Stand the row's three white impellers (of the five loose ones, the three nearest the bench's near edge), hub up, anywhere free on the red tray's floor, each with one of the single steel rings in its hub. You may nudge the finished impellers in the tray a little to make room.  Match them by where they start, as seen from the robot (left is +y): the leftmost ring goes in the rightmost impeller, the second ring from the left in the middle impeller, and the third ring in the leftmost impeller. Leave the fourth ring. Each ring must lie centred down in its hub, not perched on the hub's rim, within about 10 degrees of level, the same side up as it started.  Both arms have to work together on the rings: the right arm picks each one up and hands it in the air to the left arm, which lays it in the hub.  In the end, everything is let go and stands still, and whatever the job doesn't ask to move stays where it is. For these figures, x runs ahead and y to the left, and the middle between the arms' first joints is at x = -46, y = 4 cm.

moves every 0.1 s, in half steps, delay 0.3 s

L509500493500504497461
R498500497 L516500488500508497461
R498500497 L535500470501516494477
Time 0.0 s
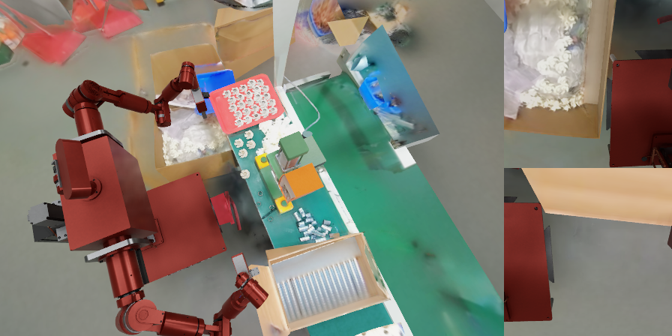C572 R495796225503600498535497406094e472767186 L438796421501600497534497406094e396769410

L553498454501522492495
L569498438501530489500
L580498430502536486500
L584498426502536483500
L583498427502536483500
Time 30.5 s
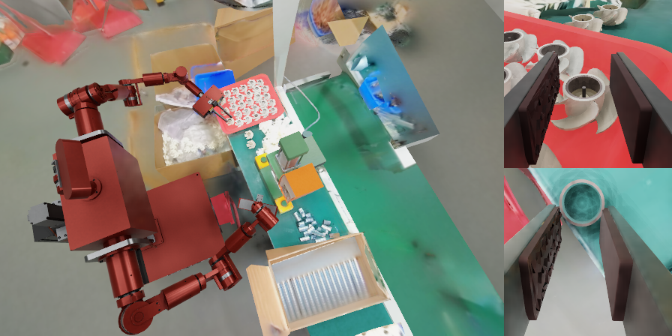C572 R508812298504598517597500477019e469764237 L473804410575525439437500422029e352769438

R500500500500500500506
hold
hold
hold
R496488498 L497488502
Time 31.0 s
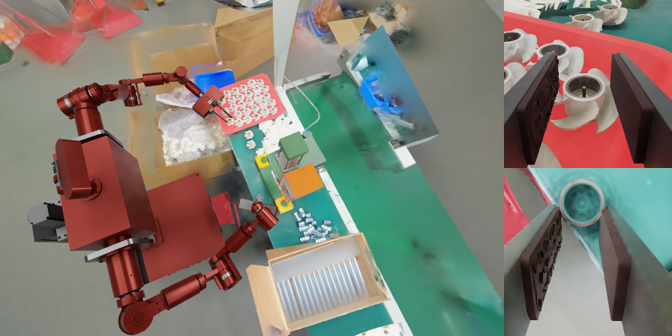C572 R508812298504598517597500477019e469764237 L473804410575525439437500422028e351768439

R493476498 L492478506
R488458514506490495500 L498466481508502497500
R485444530511480491500 L503462455512504496500
R486466570519454482500 L514472423521506494500
R487490607529432475500 L523482396527506492500
R485496616531428475500 L525484386527506492500
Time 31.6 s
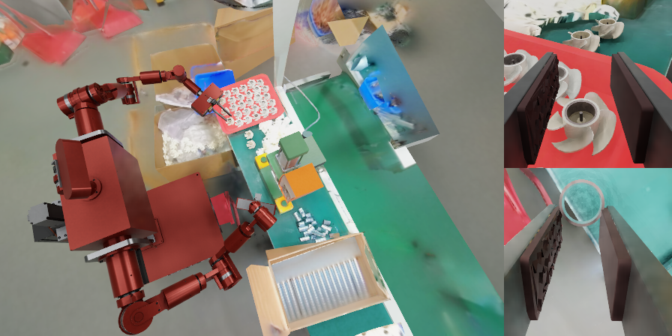C572 R506804301506598521599498484019e468764237 L473796406575526439436504423028e351767441

R489496615532430472500 L525484389528506491500
R488496614532432472500 L523484390530508489500
R486494612531432475500 L525482386530508489500
R475490585520454484500 L528482389528506491500
R468480563511476491500 L529482391527506492500
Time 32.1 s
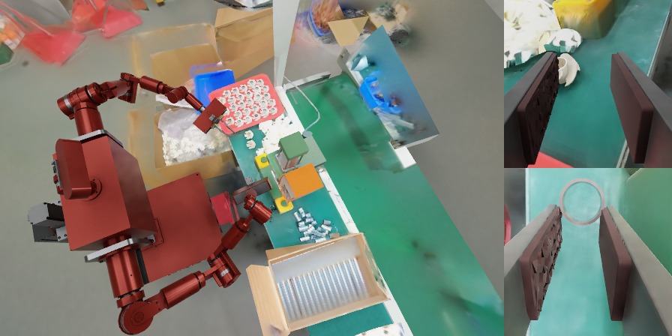C572 R503802331505585553584468545019e467764240 L479793377574536443434526430028e357768438

R471482538505488496500 L533494416518504494500
R476486519 L536504436509502495500
R488494507 L530512461
L524508479
L514506492
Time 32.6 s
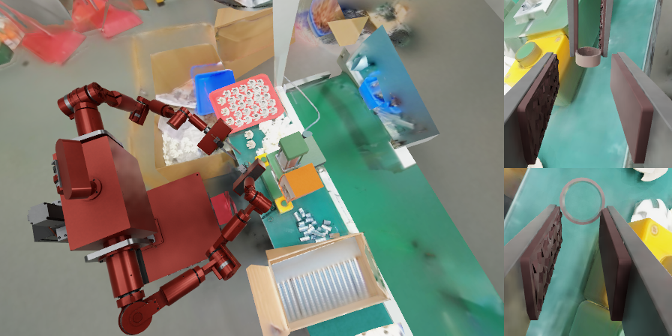C572 R496798347497578562567456559019e466762245 L487791352574542448433544440028e370780419

L503500498
hold
hold
L506504495
L514508492
